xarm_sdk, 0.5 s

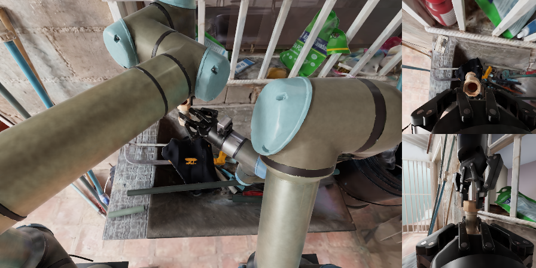R 498 28 219, 65 76 0, 76 -65 0, 32. L 503 34 268, 0 0 -100, 13 -99 0, 45. Camera 80 -1 757, 53 -3 -85, -3 -100 1
right.set_servo_cartesian([498.4, 28.2, 218.7, 34.0, -89.9, -164.9])
right.set_gripper_position(312)
left.set_servo_cartesian([502.8, 33.7, 267.8, -179.9, 0.1, 7.7])
left.set_gripper_position(441)

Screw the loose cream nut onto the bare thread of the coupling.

right.set_servo_cartesian([498.3, 28.2, 218.7, 42.4, -89.8, -173.2])
right.set_gripper_position(4)
left.set_servo_cartesian([503.7, 33.9, 263.7, -179.8, 0.3, -18.3])
left.set_gripper_position(50)
